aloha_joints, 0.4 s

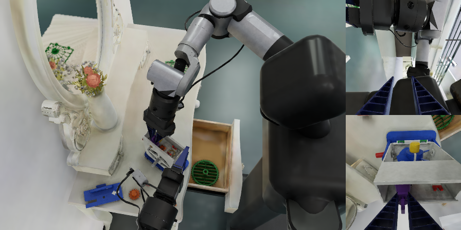R joints -91 -61 78 -108 92 -62 -79, 405 -73 203, 15 21 -97, -85 52 -2, 18. L joints -80 77 -92 -101 16 -64 -57, 287 28 375, -22 -98 0, 0 0 100, 36. Camera 280 334 1124, 7 -49 -87, -99 -14 0
[-1.397, 1.346, -1.602, -1.768, 0.275, -1.118, -0.991, 0.35, -1.590, -1.069, 1.355, -1.884, 1.609, -1.077, -1.374, 0.17]

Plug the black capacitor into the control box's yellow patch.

[-1.397, 1.346, -1.602, -1.768, 0.275, -1.118, -0.991, 0.35, -1.584, -1.074, 1.352, -1.883, 1.605, -1.068, -1.390, 0.37]
